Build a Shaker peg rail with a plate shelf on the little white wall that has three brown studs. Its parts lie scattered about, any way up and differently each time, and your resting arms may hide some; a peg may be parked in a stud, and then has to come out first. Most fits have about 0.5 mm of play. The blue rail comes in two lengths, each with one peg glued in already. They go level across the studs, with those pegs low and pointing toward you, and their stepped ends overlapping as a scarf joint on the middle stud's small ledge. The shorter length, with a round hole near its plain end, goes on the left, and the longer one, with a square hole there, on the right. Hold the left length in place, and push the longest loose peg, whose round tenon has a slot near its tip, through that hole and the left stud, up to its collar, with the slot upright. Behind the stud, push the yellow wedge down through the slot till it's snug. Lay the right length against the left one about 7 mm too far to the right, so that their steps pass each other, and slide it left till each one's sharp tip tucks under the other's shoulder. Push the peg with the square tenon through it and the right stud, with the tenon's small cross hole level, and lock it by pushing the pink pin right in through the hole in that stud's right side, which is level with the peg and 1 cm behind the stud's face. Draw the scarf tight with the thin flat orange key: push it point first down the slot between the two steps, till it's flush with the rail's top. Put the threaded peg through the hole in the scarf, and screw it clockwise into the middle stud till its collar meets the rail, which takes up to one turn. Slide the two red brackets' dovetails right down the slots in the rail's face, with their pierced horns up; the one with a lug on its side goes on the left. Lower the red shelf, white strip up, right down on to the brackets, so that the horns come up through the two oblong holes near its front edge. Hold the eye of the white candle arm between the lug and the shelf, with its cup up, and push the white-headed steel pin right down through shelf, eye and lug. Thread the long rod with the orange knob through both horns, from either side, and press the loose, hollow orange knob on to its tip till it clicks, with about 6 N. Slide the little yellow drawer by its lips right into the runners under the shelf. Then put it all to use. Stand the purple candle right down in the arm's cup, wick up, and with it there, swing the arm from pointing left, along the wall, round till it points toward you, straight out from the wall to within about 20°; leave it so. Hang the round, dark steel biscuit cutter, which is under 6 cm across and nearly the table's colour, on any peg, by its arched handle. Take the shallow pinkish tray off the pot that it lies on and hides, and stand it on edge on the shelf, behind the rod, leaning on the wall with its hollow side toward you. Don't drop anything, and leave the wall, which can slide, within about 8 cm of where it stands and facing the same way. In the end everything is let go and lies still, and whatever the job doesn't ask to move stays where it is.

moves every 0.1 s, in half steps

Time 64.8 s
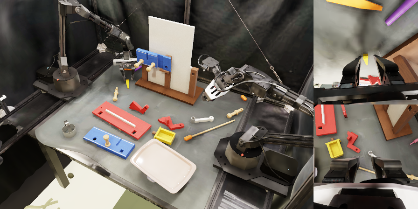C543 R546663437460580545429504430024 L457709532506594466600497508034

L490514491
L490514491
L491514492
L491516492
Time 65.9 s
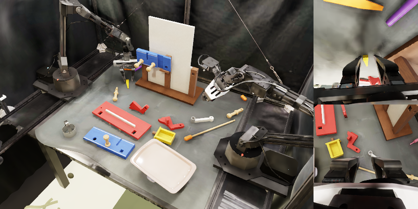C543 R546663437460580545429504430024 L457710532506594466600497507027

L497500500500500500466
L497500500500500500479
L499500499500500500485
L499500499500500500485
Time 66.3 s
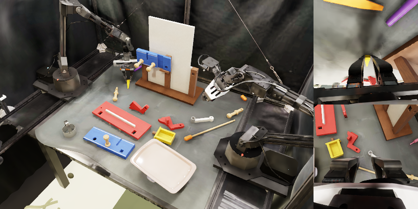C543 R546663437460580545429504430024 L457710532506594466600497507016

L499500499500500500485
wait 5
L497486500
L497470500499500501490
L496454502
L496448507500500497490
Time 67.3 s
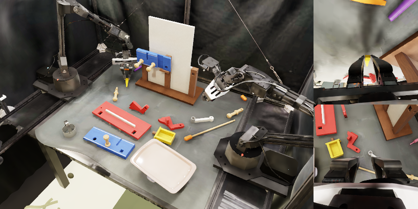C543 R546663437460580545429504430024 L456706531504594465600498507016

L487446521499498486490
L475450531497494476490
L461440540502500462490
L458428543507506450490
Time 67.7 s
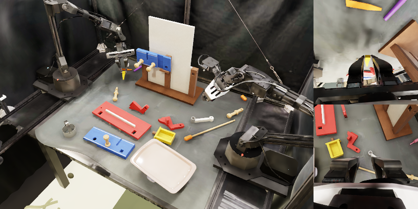C543 R546663437460580545429504430024 L451696535520592465598481505016

L481412539521524444490
L500402533531538442490
L520402523540550447490
L527406521543554452490
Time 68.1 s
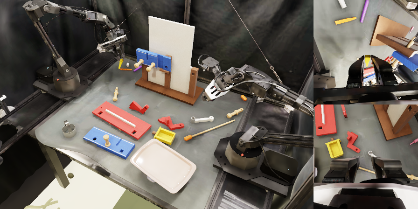C543 R546663437460580545429504430024 L450679540543587473583451474016

L532408524546556455490
L534404528547556454490
L533404529551554452490
L531404531553552453490
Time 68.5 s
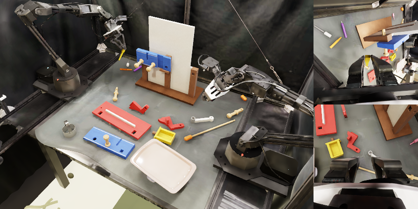C543 R546663437460580545429504430024 L455664542557579479551446433016

L531402528555552450490
L534404525555552450490
L543408518554554449490
L554412509551556446490
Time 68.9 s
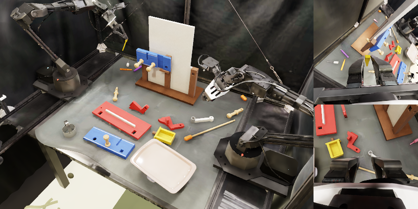C543 R546663437460580545429504430024 L460649543572566481507465406016

L571422496543556447490
L584438484534556450490
L591458477522550455490
L595474470514546461490
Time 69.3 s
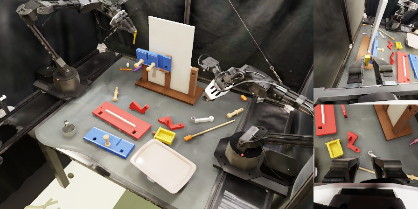C543 R546663437460580545429504430024 L472640540580549467468490406016

L585488469506538470490
L575498473499532477490
L553510483498520485490
L535522491497510492490
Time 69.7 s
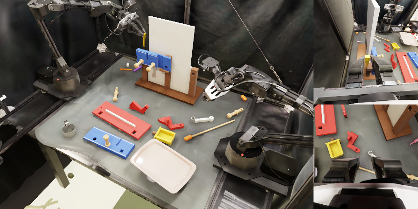C543 R546663437460580545429504430024 L482641535579540454451496413016

L521526497497504494490
L514530499
L510524501
L507514501
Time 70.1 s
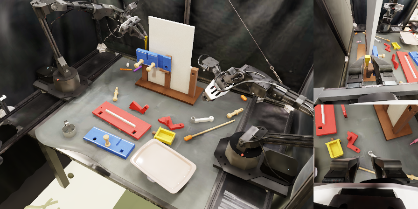C543 R546663437460580545429504430024 L483645535579539452450496414016

L507506501
L507504501
L507502501
L507502501
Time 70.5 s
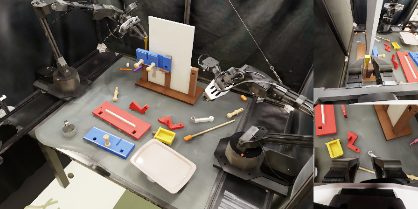C543 R546663437460580545429504430024 L484645535579539452450495414016

L506502500
L504500498
hold
hold
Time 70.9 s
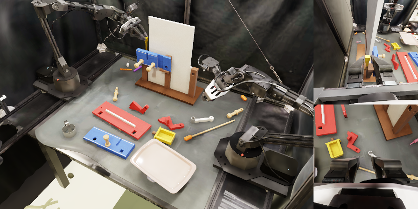C543 R546663437460580545429504430024 L484646535579538452450495414016

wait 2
L500502503
L501508501
L501514501
L500518500
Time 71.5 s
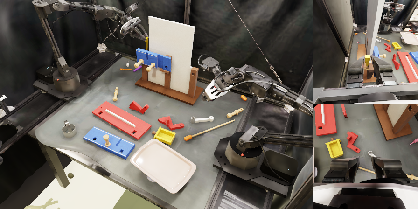C543 R546663437460580545429504430024 L485647535579538452449496414016

L497522500
L499522499
L499522499
L497522497500502503490
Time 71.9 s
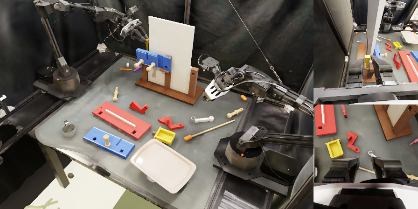C543 R546663437460580545429504430024 L485649535579538452449496414016

L496518499
L496512499
L496508496
L496508496
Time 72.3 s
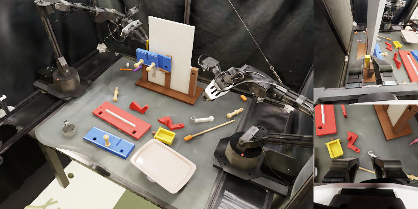C543 R546663437460580545429504430024 L485650535579538452449496414016

L496506499
L499504499
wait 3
L499502499
L497504500
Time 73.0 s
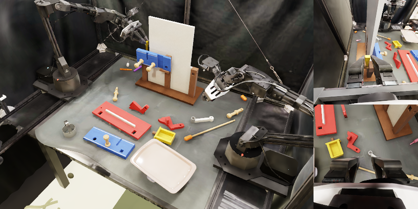C543 R546663437460580545429504430024 L484651535578539451449496414016

L499506499
L500504500
L500506500
hold
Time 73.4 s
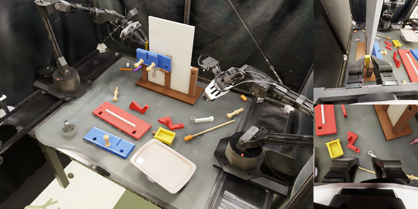C543 R546663437460580545429504430024 L484652535578539451448496414016

L500504500
L501504501
hold
L501502501
